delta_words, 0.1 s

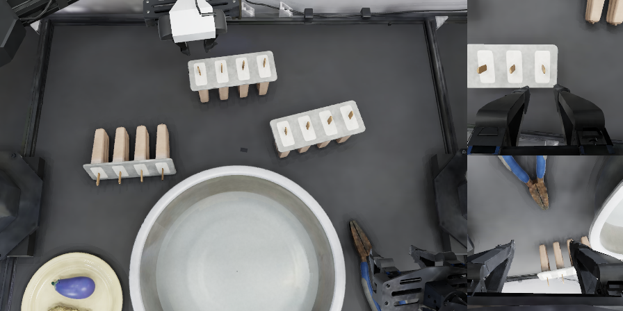R 242 665 47, -19 87 47, -98 -16 -11, 62. L -69 637 402, 3 97 -25, -99 -1 -14, 27. Camera 795, -1 95 30, 100 1 0

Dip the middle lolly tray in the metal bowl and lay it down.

R left 15 up 30 away 36 tipnear 7 cw 8 tipleft 4 close 26 L tipaway 0 open 1
